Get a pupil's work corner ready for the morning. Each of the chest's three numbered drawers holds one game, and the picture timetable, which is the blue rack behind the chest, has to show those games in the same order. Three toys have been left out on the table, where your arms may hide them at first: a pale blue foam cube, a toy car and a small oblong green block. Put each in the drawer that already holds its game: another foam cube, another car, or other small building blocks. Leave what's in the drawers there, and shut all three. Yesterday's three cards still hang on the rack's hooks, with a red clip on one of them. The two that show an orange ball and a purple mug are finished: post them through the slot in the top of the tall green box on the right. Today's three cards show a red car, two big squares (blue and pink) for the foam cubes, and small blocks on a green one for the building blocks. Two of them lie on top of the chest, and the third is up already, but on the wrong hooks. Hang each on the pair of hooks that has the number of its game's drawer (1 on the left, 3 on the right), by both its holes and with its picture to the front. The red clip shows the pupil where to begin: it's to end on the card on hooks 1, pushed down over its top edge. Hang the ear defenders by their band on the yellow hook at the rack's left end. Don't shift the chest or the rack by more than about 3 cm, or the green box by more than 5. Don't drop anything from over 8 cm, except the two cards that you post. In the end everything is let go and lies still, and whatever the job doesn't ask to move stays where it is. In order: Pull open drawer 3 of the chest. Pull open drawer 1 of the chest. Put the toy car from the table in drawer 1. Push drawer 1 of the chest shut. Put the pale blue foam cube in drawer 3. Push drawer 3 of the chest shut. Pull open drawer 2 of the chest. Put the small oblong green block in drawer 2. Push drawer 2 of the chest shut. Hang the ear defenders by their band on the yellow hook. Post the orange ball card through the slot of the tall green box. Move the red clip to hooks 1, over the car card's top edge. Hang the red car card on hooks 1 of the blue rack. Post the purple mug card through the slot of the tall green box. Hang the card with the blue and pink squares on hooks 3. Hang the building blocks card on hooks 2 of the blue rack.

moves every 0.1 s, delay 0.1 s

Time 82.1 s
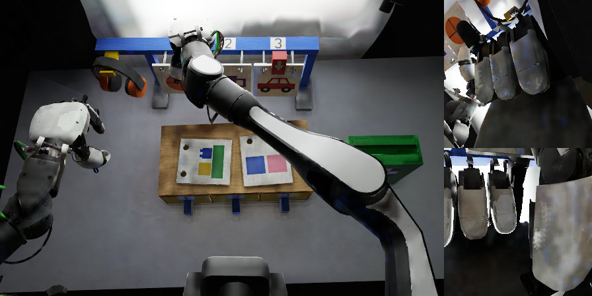C569 R467672362429570501494495400005 L431664315564573523480487597037

L505497487498508504500
L506497488499508502500
L504498489498506503500
L502499493499503502500
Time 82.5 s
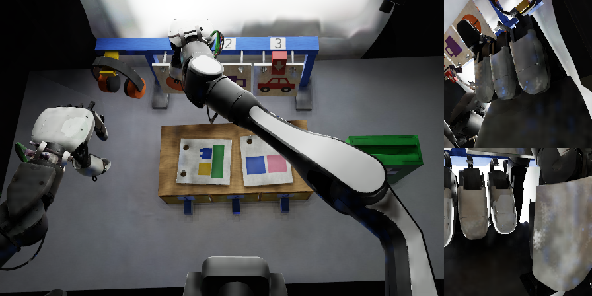C569 R467672362429570501494495400005 L432664311561578514491489599037

L504497495500503500500
L502500493499505503500
L504500492498504501500
L504499491498504501500
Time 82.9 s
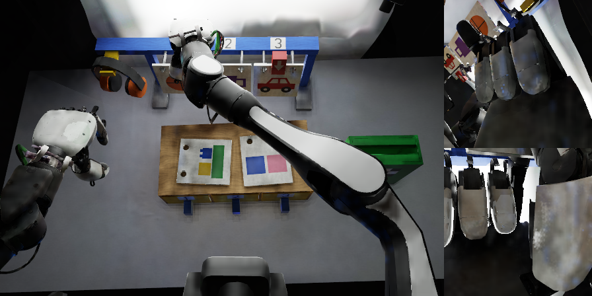C569 R467672362429570501494495400005 L432664309559580510496490599037

L504498494499504500500
L503499497
hold
hold
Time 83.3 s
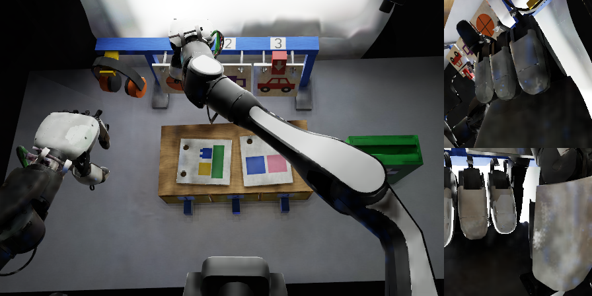C569 R467672362429570501494495400005 L433663307560580508499491600037

hold
hold
hold
hold
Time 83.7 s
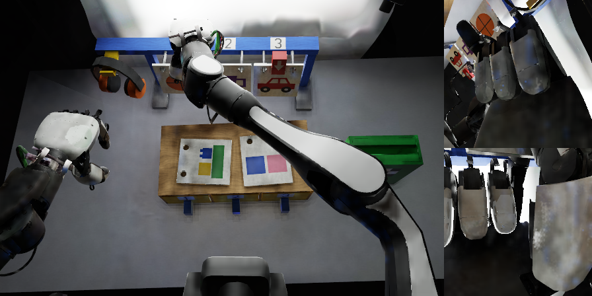C569 R467672362429570501494495400005 L433663307560580508499491600037

hold
hold
hold
hold
hold
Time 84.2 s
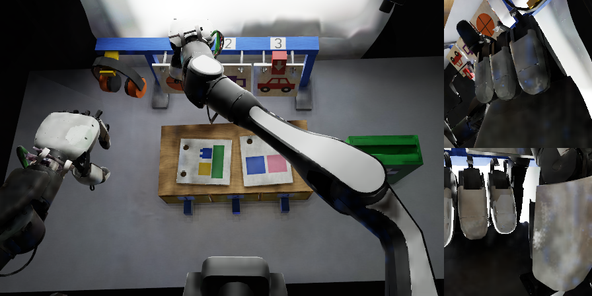C569 R467672362429570501494495400005 L433663307560580508499491600037

hold
hold
hold
hold
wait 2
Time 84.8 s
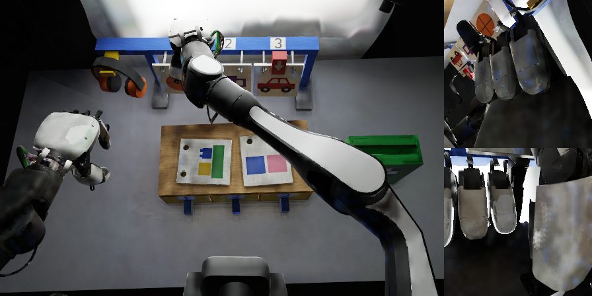C569 R467672362429570501494495400005 L433663307560580508499491600037

hold
hold
hold
hold
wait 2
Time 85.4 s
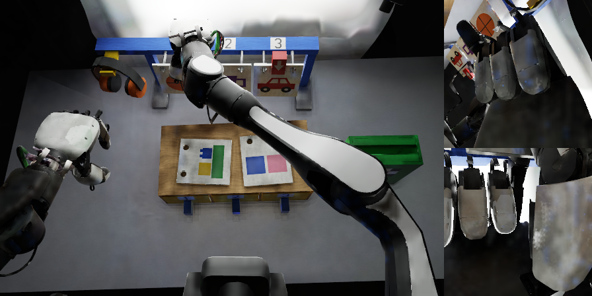C569 R467672362429570501494495400005 L433663307560580508499491600037

hold
R500497494 L504501504500503499500
R500493488 L508502509501506497500
R499493482 L511501514502508495500
R499495480 L512501516502509495500
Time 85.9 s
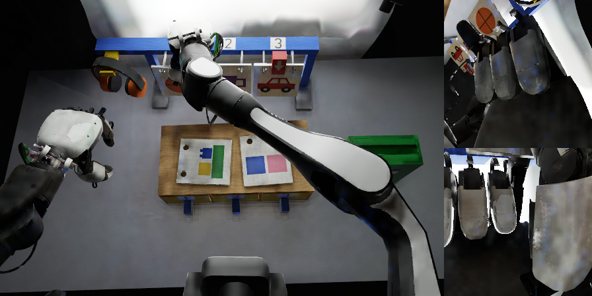C569 R466670359429570501493495400005 L437663310564577505505490599037

R510490482 L514499517501510495500
R518483484 L515498518501510495500
R528478490501500499499 L516496519501509495500
R533480493 L517497519501508495500
